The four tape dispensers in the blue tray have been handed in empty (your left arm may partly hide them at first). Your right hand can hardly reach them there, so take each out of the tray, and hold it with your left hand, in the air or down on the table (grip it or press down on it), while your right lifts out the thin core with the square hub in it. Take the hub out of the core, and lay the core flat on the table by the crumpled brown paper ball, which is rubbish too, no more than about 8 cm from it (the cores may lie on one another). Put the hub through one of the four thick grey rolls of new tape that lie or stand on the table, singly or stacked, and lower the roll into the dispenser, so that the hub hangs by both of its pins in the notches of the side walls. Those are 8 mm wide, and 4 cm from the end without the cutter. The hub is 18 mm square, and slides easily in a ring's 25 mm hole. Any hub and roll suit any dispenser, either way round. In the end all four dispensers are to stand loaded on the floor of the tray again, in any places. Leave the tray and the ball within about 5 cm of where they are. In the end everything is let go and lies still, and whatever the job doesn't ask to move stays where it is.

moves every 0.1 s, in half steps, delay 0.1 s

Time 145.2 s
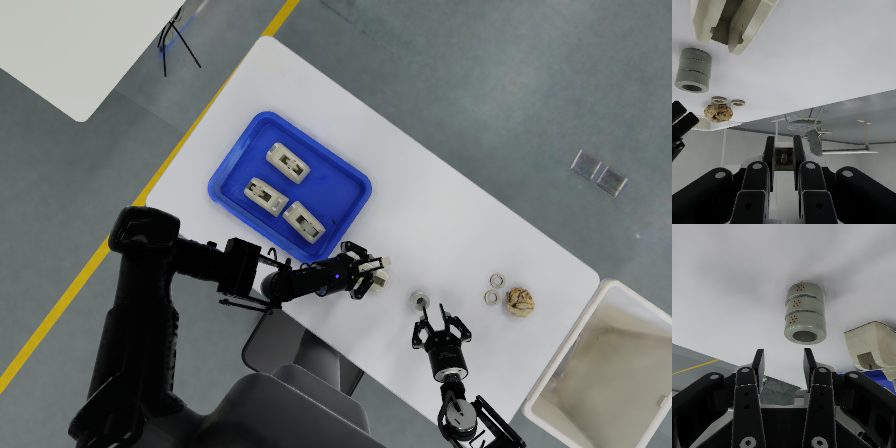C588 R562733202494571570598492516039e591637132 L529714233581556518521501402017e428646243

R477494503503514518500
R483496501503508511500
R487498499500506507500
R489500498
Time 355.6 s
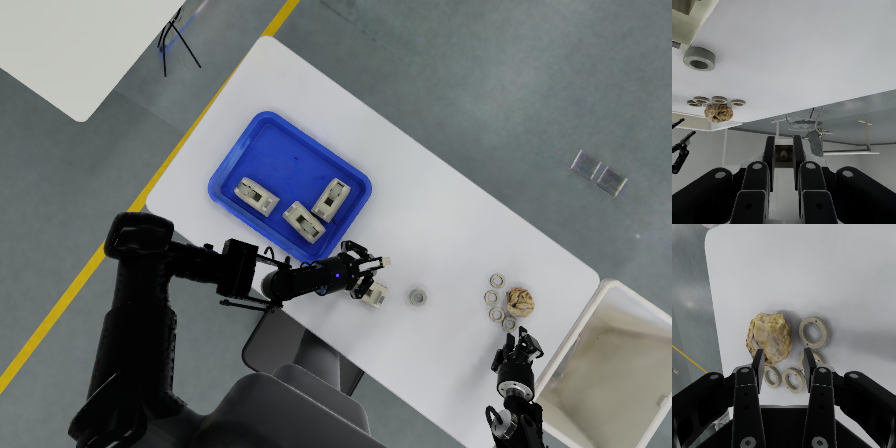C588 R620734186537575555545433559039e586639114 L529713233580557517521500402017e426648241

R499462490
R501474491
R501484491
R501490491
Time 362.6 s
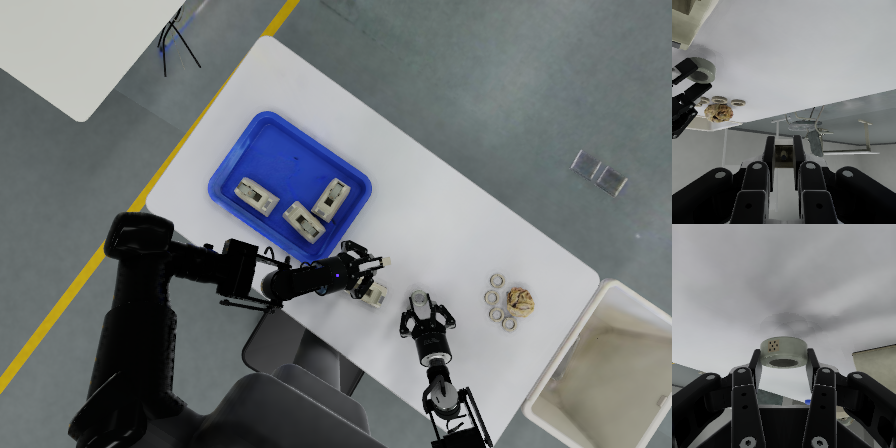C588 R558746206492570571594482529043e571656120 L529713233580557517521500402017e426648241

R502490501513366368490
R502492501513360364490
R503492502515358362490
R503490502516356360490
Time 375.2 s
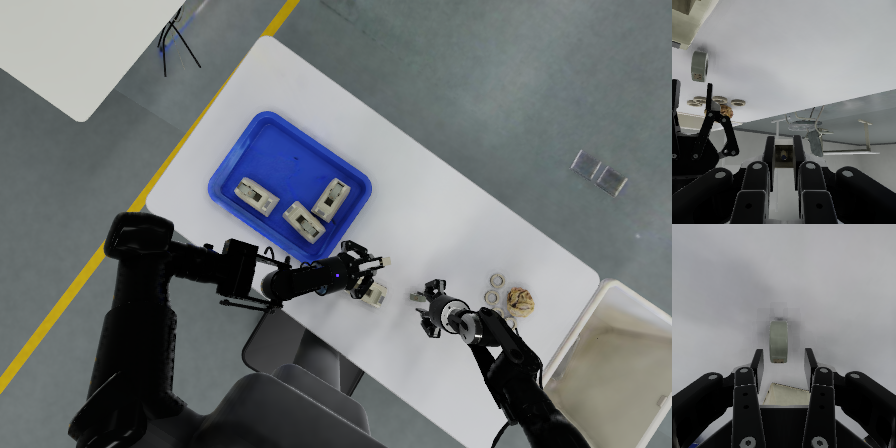C588 R559741206477597501513502599041e582629169 L529713233580557517521500402017e426648241

R496514507e482498522
R497510505
R500504512
R502500513
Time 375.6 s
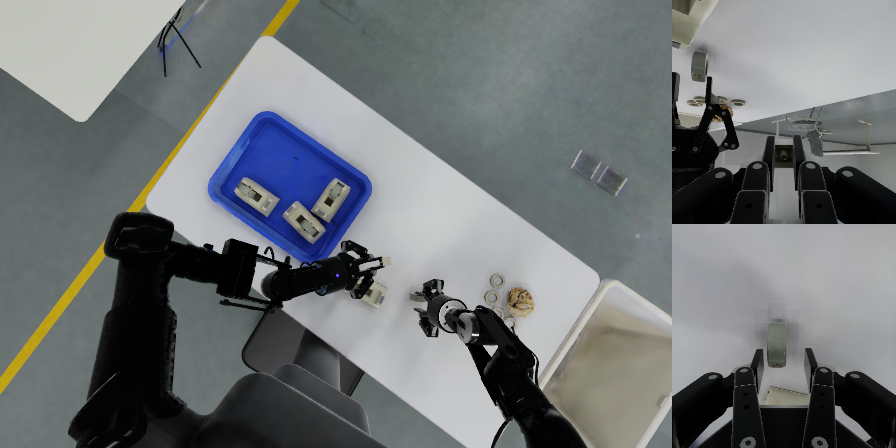C588 R559743205477597500513503599041e580629171 L529713233580557517521500402017e426648241

R500500512
R501498510503498499460
R500498507503498499460
R500498504502498501475
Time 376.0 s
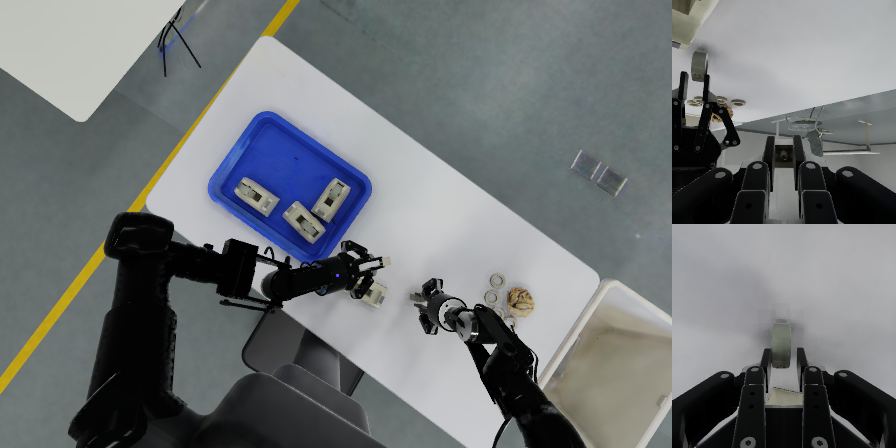C588 R559743206477597501512502599018e580629172 L529713233580557517521500402017e426648241

R501498503502500501483
R500498500500500500483
R501500498500500500483
R501490498
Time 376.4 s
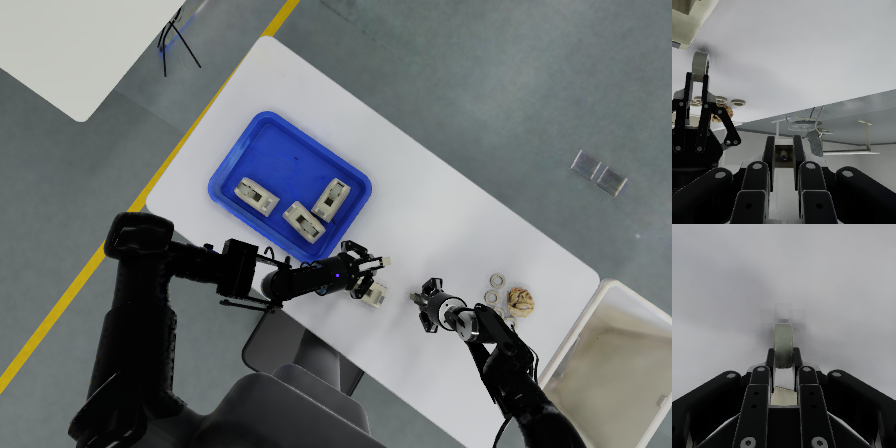C588 R559743207477597502512501599019e579629172 L529713233580557517521500402017e426648241

R501480498
R502470497
R502464497
R500470496e510466506
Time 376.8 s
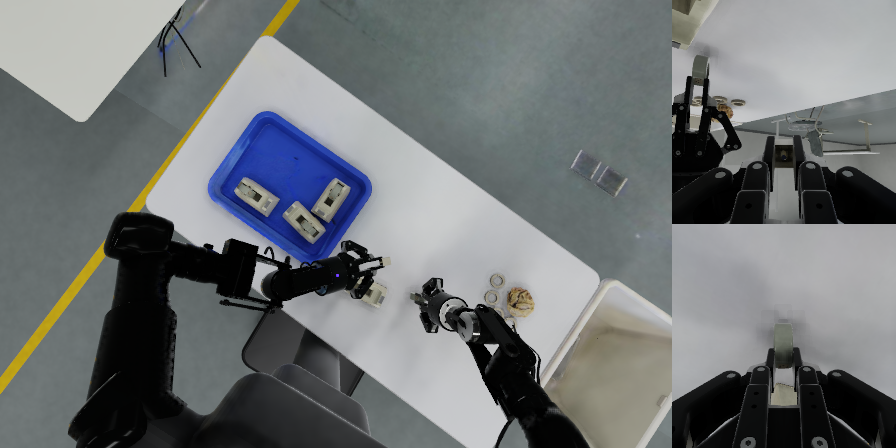C588 R559740207477597502512501599019e581627172 L529713233580557517521500402017e426648241

R500478496e505474508
R500488496
R502494497
R502496497
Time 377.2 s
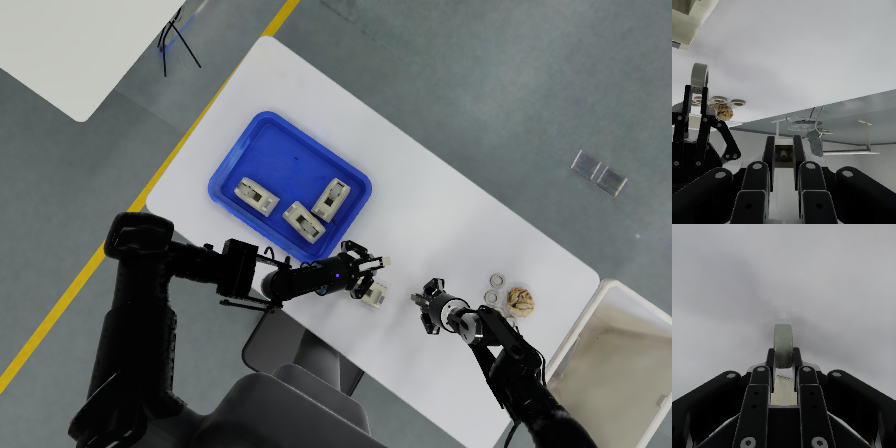C588 R559738207477597502512501599019e581624172 L529713233580557517521500402017e426648241

R502498497
hold
hold
hold
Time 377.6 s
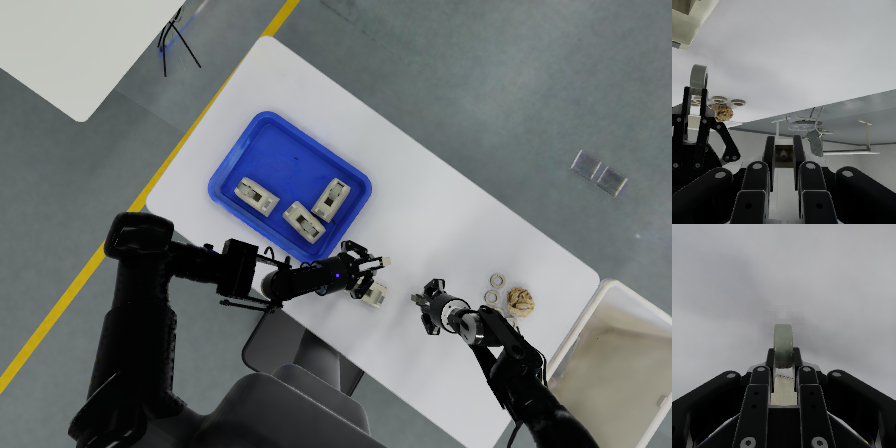C588 R559737207477597502512501599019e581624173 L529713233580557517521500402017e426648241

hold
R495500504502502501490e501502498
R483494518506510506490e501500498
R464486537512520512490e504500498
R443472561520532521490e504498498
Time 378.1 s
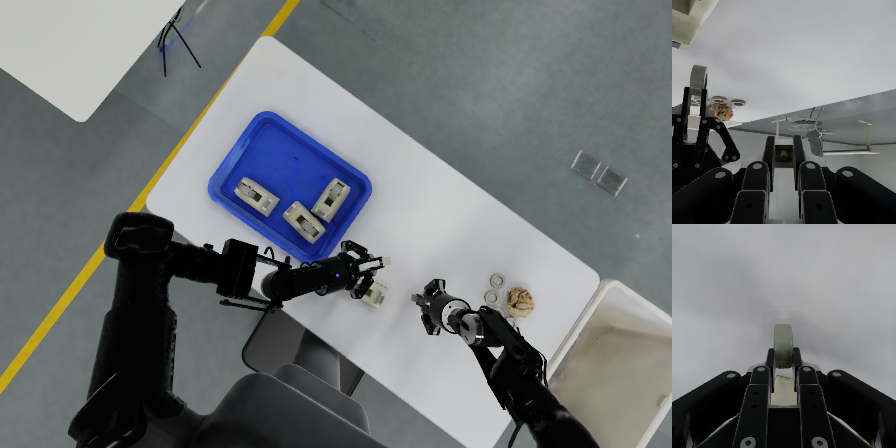C588 R558737207477597502513501599019e582623173 L529713233580557517521500402017e426648241

R427458587526544527490e505494496
R420442608532558533490e508492495
R421426625534570537490e509490493
R430414633534582537490e511488493
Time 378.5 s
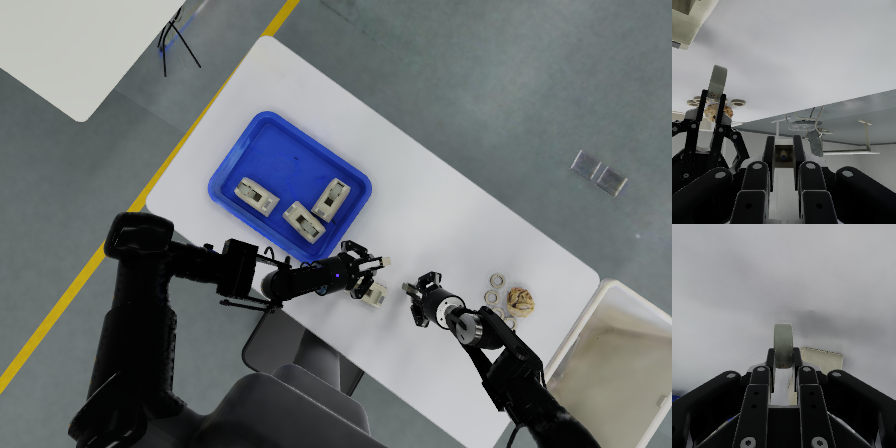C588 R551734215469594516529494595019e582623172 L529713233580557517521500402017e426648241

R446406631531590537490e511488493
R465404621526596534490e512486491
R484408605519600530490e512486491
R502416583510600527490e512486491
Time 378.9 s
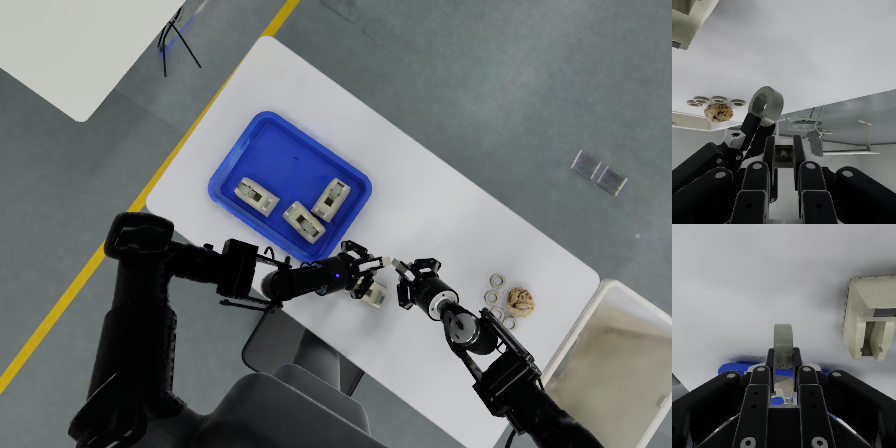C588 R543724229465585539560489579019e583621171 L529713233580557517521500402017e426648241

R516428559503596523490e512486491
R524440533494590518490e511486493
R527452509489582514490e511486493
R527464490484572511490e509488493
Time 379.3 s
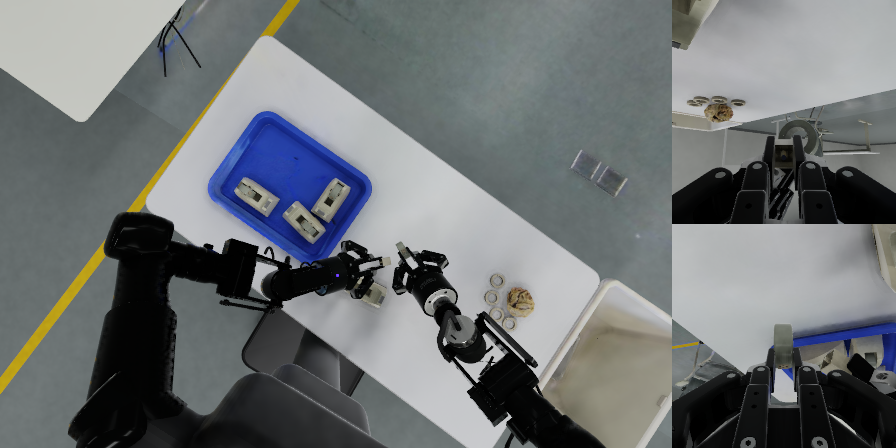C588 R543716237475581553586494551019e585620170 L529713233580557517521500402017e426648241

R524472479482560508490e509488493
R518480474483548506490e508492495
R513486478485536505490e505494496
R507490484489524503490e504496498
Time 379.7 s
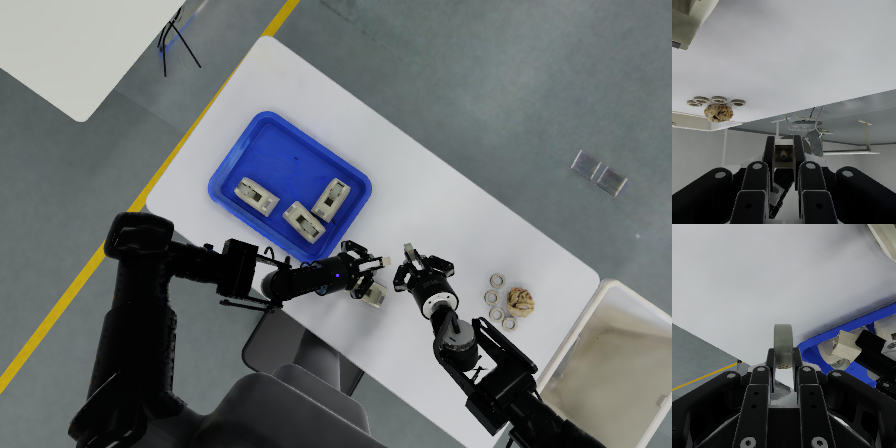C588 R545713235485584552596500528019e586618170 L529713233580557517521500402017e426648241

R504492489493516503490
R501494494497508501490
R499496497
hold
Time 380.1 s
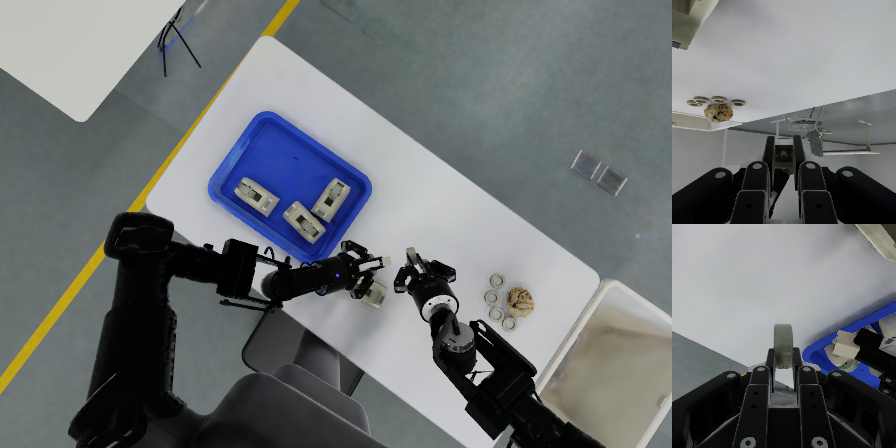C588 R546712233488586550598501521019e586618169 L529713233580557517521500402017e426648241

hold
hold
hold
hold
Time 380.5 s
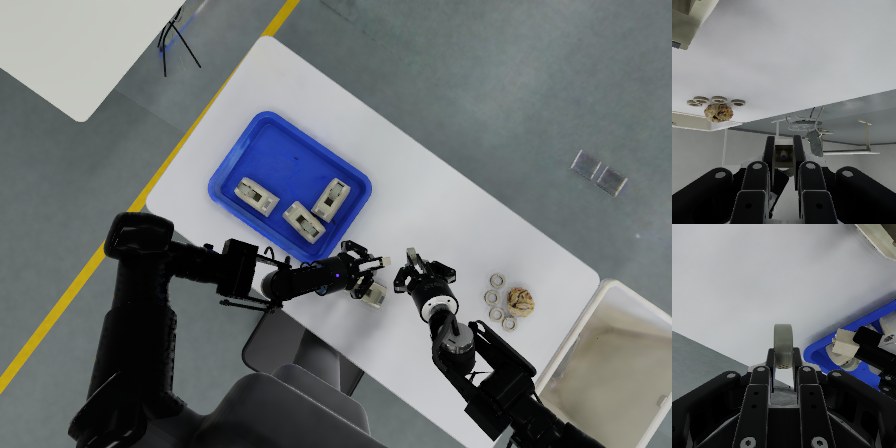C588 R546711233489586551598501519019e586618169 L529713233580557518521500402017e426648241

hold
hold
L523500504
L543500509
L543500509
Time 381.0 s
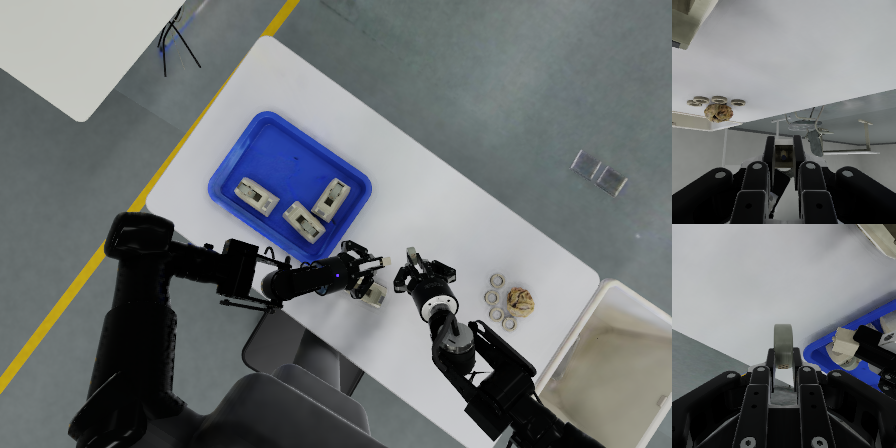C588 R546711233489585551598501520018e586618169 L530714233580557518521501402017e427648241

L554500511
L554500511
L546500509
L542500508
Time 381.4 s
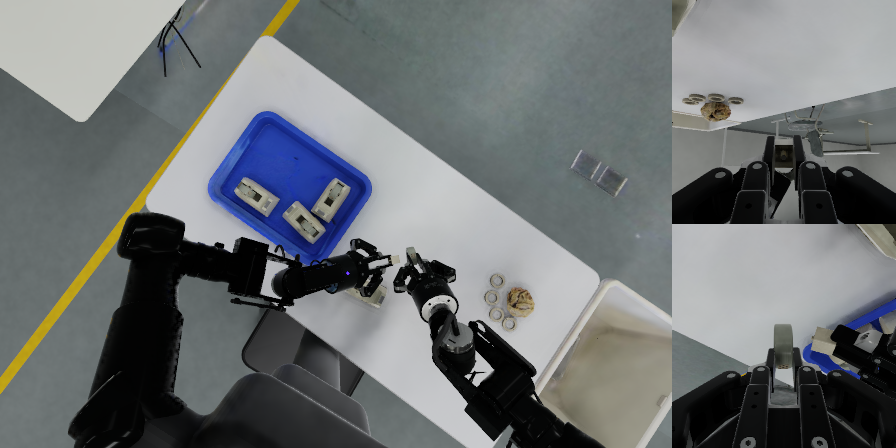C588 R546711233489585551598501520018e586618169 L535714235580557518521501402017e431649241

L535498507
L529496506500498496500
L525492505501498491500
L520490502503498483500
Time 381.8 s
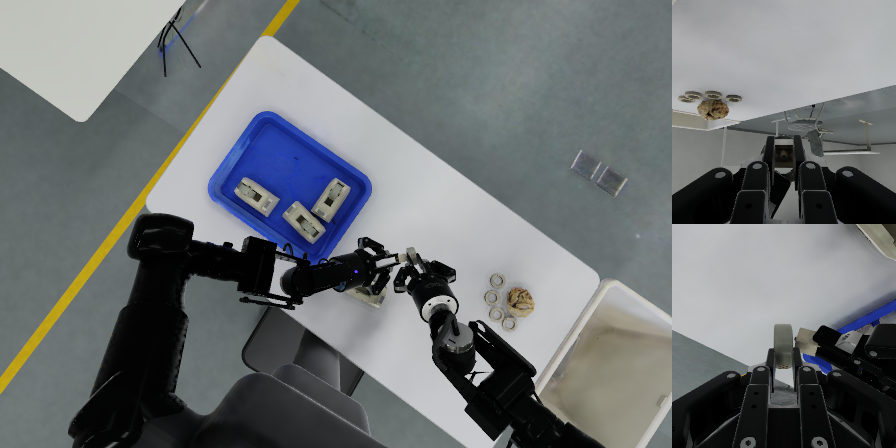C588 R546712233489585551598501520018e586618169 L539714235581557518521501402017e434650240

L517488503504500474500
L513494501507500465500
L512498500508500458500
L513502498509500457500
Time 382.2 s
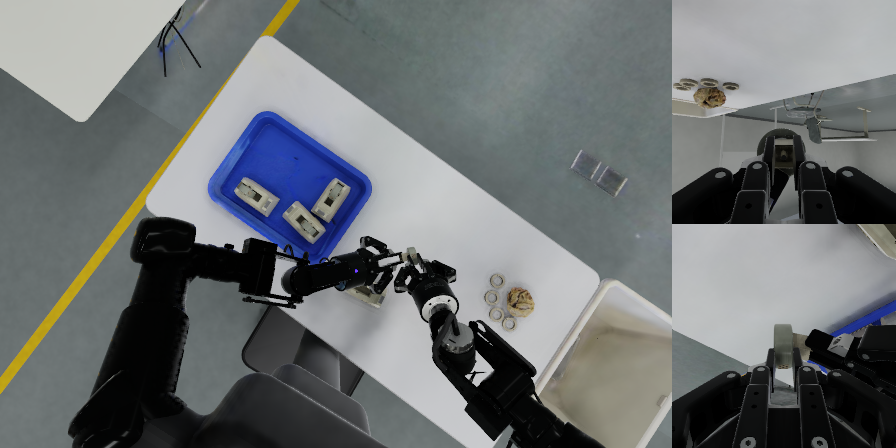C588 R546712233489585551598501519018e586618169 L541713236586547520522500402017e434652238

L514502499509500457500
R494498499 L516504500507502465500
R492498498 L519504500505502475500
R489498498 L514502499503502483500e522512490
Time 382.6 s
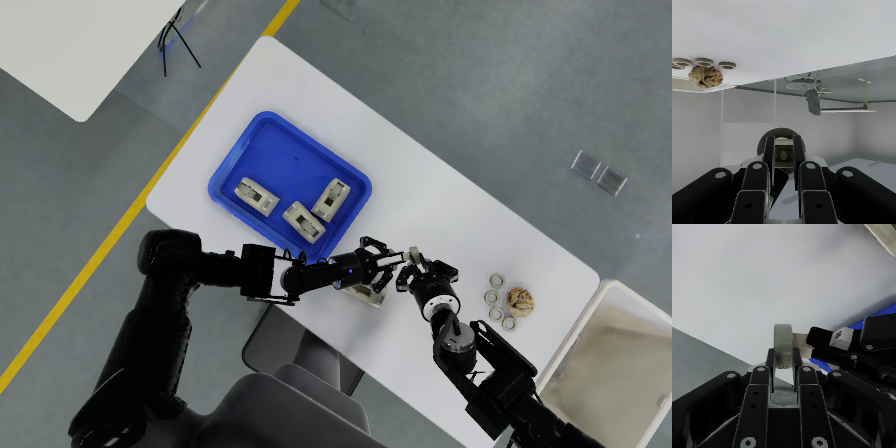C588 R548712233491585551598500519018e586618169 L542713236592533521522500402017e435655235

R488498497 L513500498502500489500e519506495
R485498498 L508500498501500494500
R485498498 L507498500
R484498500 L507496500
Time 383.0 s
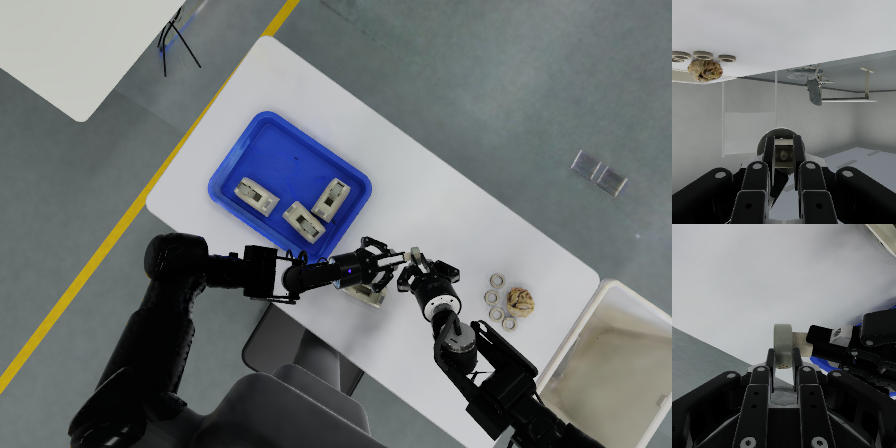C588 R548712233491586551598499518018e586618169 L542714236593530521522500402017e436656233

R484498500 L507496500
R484498500 L507496500
R484498500 L507496500
R482498499 L504496500
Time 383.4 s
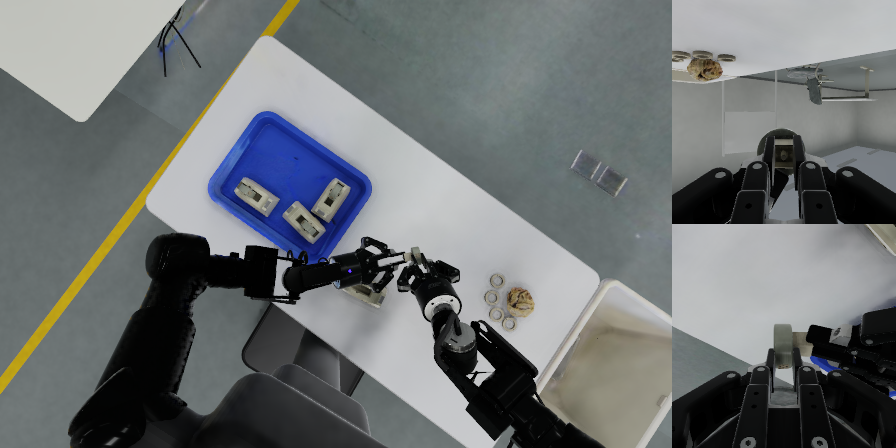C588 R548712233491586551598499518018e586618169 L542714236593530521522500402017e436656234

R482498499 L504496500
R482498499 L504496500
R482498499 L504496500
R482498499 L504496500
R482498499 L504496500
R482498499 L497496498
R482498499 L490496497
R482498499 L482496494
R484498500 L476494493499500502500
R487498499 L472496493498500508500
R491498499 L470496492495500516500
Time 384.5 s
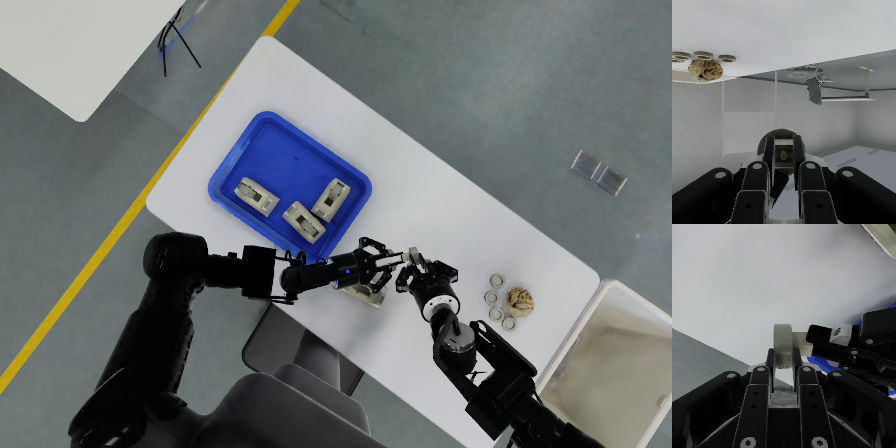C588 R547712233490586551598500519018e586618169 L541714236593530521522500402017e435656234

R496498500 L475498492495500516500
L476498493496500523500
R507498504 L475498495494500529500e489464538
R510498503 L475500495493500531500e492464537
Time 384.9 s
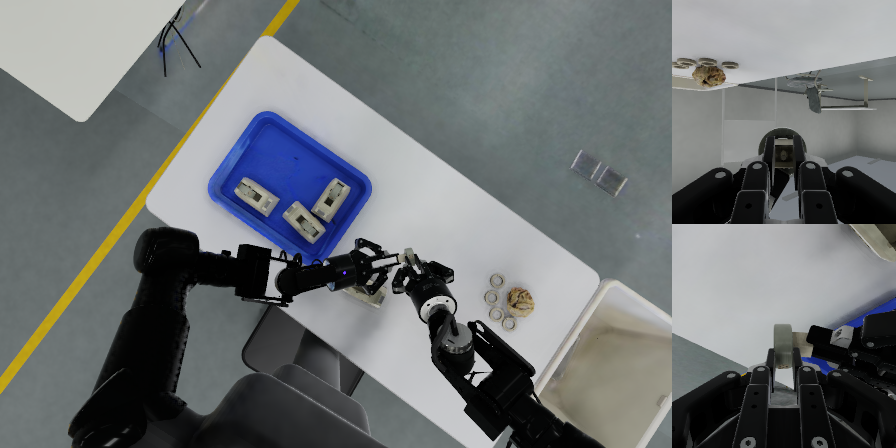C588 R544712233487585550598502521018e586618169 L538713235591537520522500402017e433653237

R510500503 L475500495493502535500
R510500503 L474500494492502537500
R511500502 L474500494492502537500
R508500502 L478500494494500529500
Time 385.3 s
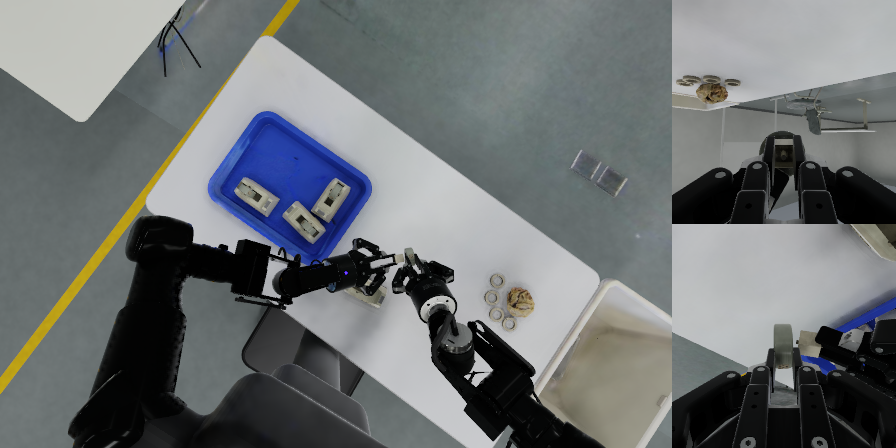C588 R545712233488585551598502520018e586618169 L536713235585549519522500402017e432650240

R506500501 L484500495497500521500
L490500497497500512500
L494500499499500509500
L496498500
